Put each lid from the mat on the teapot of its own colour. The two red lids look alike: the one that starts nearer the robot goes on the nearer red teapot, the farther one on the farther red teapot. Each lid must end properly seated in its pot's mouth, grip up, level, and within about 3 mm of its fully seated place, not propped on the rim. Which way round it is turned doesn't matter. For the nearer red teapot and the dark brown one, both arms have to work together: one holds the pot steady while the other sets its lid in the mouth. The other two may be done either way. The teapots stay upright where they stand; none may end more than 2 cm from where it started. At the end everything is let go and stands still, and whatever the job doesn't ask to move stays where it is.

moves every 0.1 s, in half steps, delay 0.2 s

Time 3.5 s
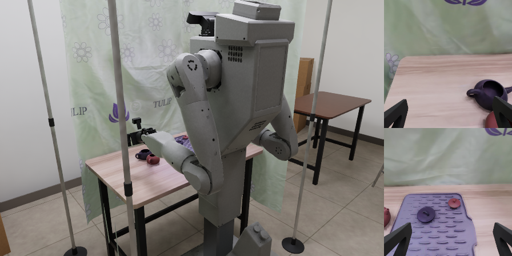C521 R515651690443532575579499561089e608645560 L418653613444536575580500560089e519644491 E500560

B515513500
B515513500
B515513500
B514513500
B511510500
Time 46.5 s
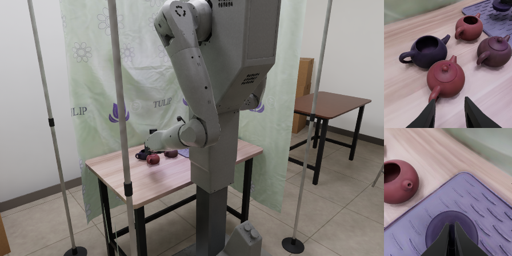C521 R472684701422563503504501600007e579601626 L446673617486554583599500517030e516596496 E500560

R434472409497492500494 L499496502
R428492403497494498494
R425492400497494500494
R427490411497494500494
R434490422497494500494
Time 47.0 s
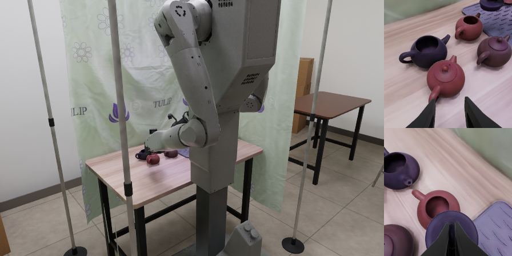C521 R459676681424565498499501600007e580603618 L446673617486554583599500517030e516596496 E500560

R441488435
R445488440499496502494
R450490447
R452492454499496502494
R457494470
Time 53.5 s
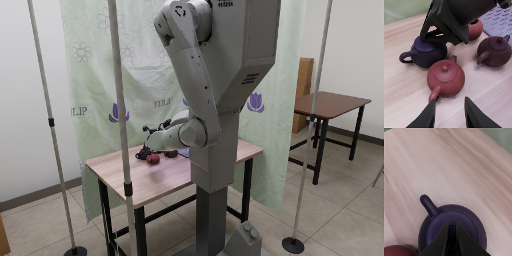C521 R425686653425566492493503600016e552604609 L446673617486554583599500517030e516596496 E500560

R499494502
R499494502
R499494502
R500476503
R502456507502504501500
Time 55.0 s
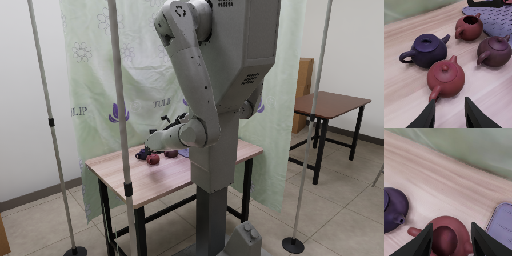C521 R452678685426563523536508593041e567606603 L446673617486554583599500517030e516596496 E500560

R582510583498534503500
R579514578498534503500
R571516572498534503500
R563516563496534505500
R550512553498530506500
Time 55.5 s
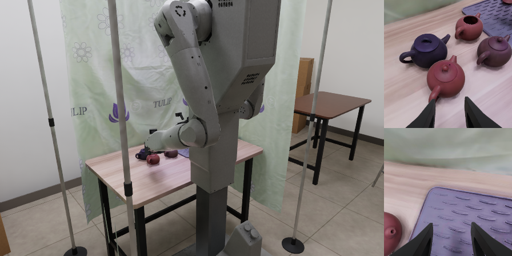C521 R473680708435562544562511578041e569607602 L446673617486554583599500517030e516596496 E500560

R544510548499526504500
R527510543500516503500
R518514539499508502500
R513512530
R511508526
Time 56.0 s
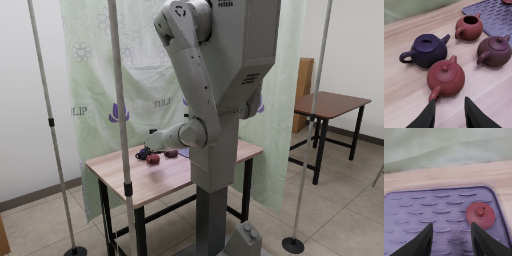C521 R485685720443561555577514563041e566606603 L446673617486554583599500517030e516596496 E500560

R508502516
R506498509
R502494504
R499492504
R500494503
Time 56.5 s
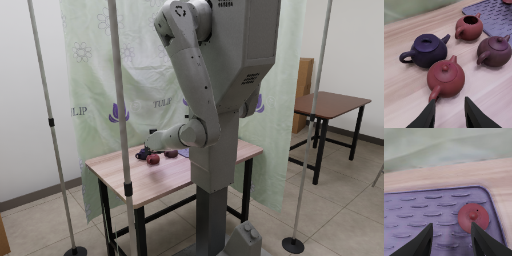C521 R487688723444562555577515562041e564606607 L446673617486554583599500517030e516596496 E500560

R500496503
R502496501
R502496501
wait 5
R500506510501500498491
R500516520500500500491
R500522530500500500494
R500520536
R499516534
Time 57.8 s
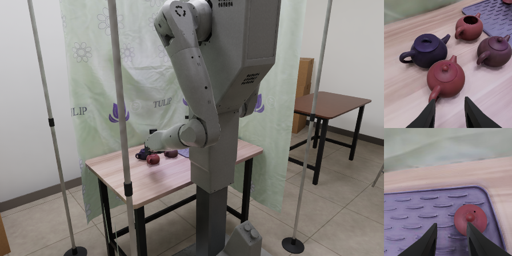C521 R487690725444561555577515562032e563605610 L446673617486554583599500517030e516596496 E500560

R500514530
R498508519
R500504513
R500502507
R499502504
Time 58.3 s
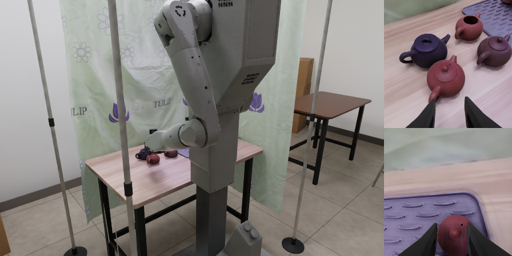C521 R487695731444561556577515562032e559604618 L446673617486554583599500517030e516596496 E500560

R498498503500500500490
R499496502500500500490
R499496502500500500495
hold
hold
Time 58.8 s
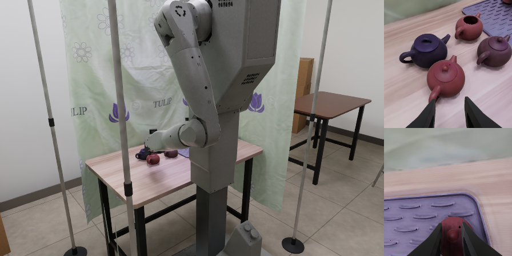C521 R487695732444561556577515562022e558603619 L446673617486554583599500517030e516596496 E500560

hold
R498498499500500500486
R500498500500500500486
R501498498500500500494
hold
hold
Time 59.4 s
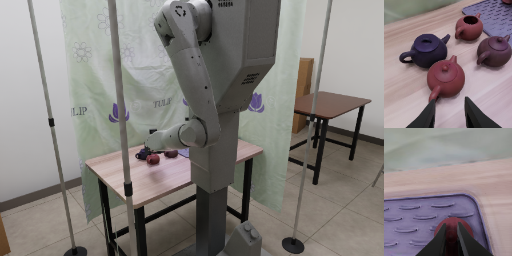C521 R487695732444561556577515562012e558603619 L446673617486554583599500517030e516596496 E500560

hold
R500478497
R498460496
R487438470500490500490
R482432438497480498490
R475436411498474496490
R474442399498474496490
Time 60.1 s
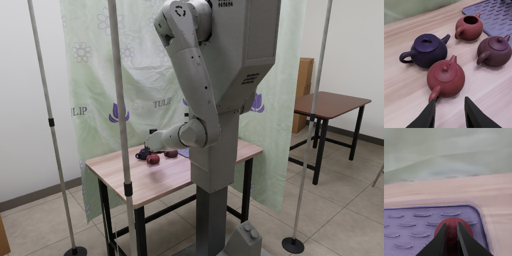C521 R484685730441560554575515565012e562604614 L446673617486554583599500517030e516596496 E500560

R467462389495474496490
R463480386495474496490
R465496391498474496490
R469504396498474496490
R475506408496478495490
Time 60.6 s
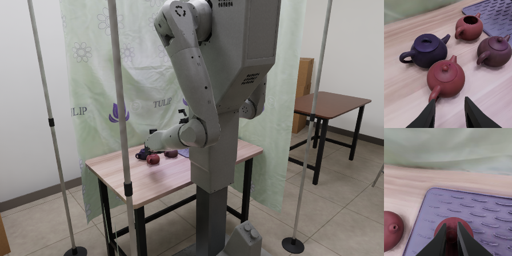C521 R475674705432563537558515580012e573606602 L446673617486554583599500517030e516596496 E500560

R476502419498480496490
R474500435498482499490
R475502441497482498490
R474504462500490497490
R469506479
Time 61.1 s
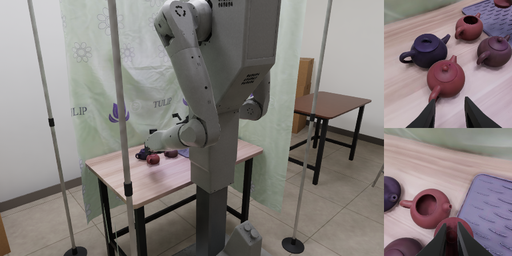C521 R467676684427565522542516589012e578606597 L446673617486554583599500517030e516596496 E500560

R470506490
R470502493
R479494494
R492494501
R497496500
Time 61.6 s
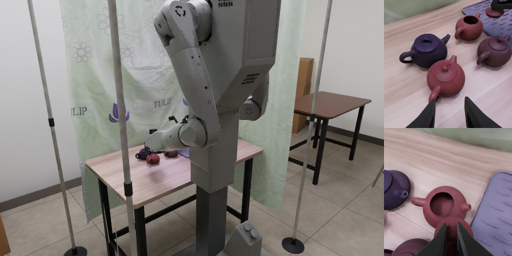C521 R462678679428567519539516590012e576607597 L446673617486554583599500517030e516596496 E500560

R497496500
R497496500
R499496502
R497496500
R497496500
R497496500
R499496502
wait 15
R484502498
R468506496
R456506494
R454504495
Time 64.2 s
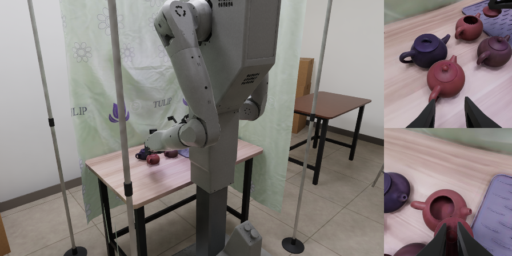C521 R460679680428567520540515590012e574607597 L446673617486554583599500517030e516596496 E500560

R471500498
R478502499
R481504498
R481506498
R483504499
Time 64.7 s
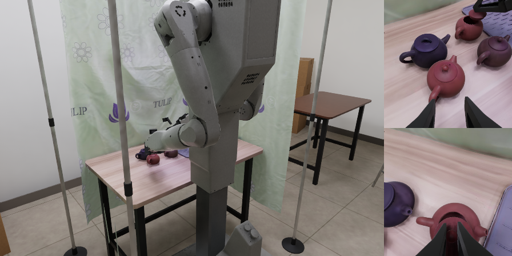C521 R453681679428567520539516591012e567607599 L446673617486554583599500517030e516596496 E500560

R487506500
R493510500
R497510500
R498510499
R498506499
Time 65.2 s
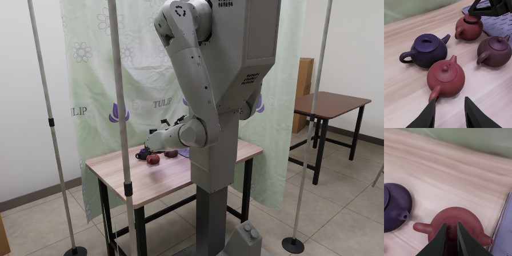C521 R450684679428566520540515591012e564607600 L446673617486554583599500517030e516596496 E500560

R500504497
R500498497
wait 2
R500498497500500500515
R500498497500500500515
R501498498500500500513
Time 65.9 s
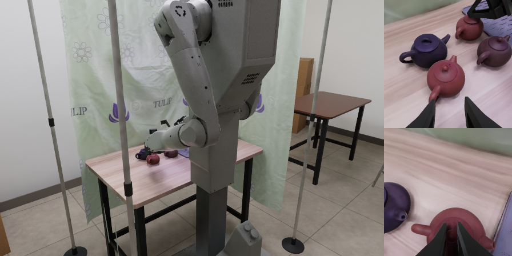C521 R450685679428566520540516591013e563607600 L446673617486554583599500517030e516596496 E500560

hold
hold
hold
hold
R500480500500500500517
R500464500500500500517
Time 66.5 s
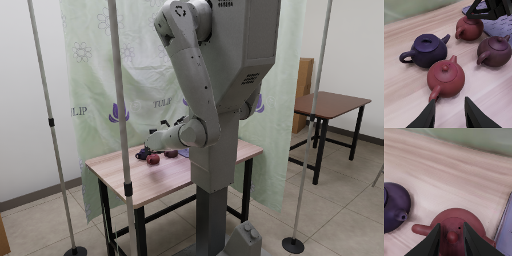C521 R450685679428566520540516591025e563607600 L446673617486554583599500517030e516596496 E500560

R515446497499500502510
R532440491
R547454485
R555470487
R544480488
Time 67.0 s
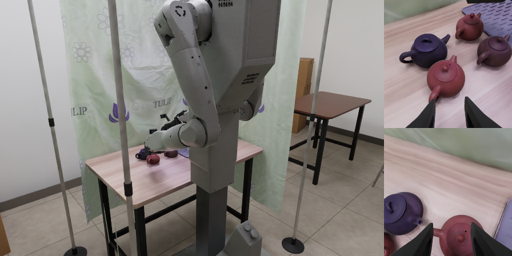C521 R450673677426565520539516591041e568607597 L446673617486554583599500517030e516596496 E500560

R531486489
R516492495
R508494499
R504496501
R504498501
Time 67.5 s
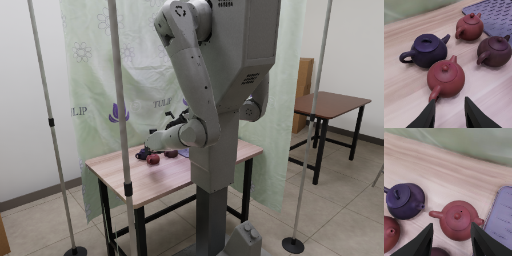C521 R457669676427565520539516591041e575607594 L446673617486554583599500517030e516596496 E500560

R506498499
R504498501
R504500501
hold
hold
hold
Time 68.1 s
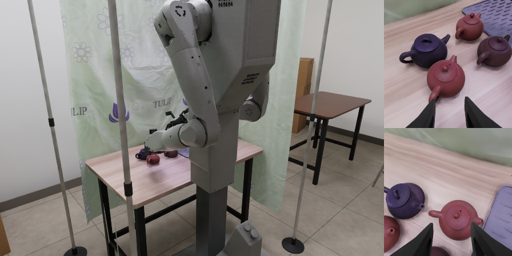C521 R458669676427565520539516591041e575607594 L446673617486554583599500517030e516596496 E500560

hold
hold
hold
hold
R498496499
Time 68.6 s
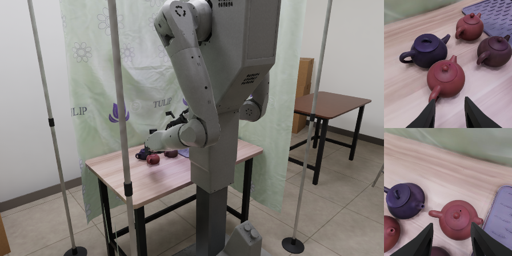C521 R458669676427565520539516591041e575607594 L446673617486554583599500517030e516596496 E500560

R500496500
hold
hold
hold
hold
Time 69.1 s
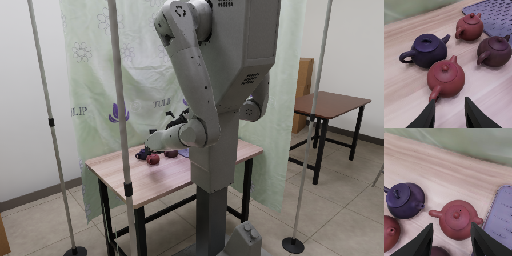C521 R458669676427565520539516591041e575607594 L446673617486554583599500517030e516596496 E500560

hold
hold
hold
hold
hold
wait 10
done
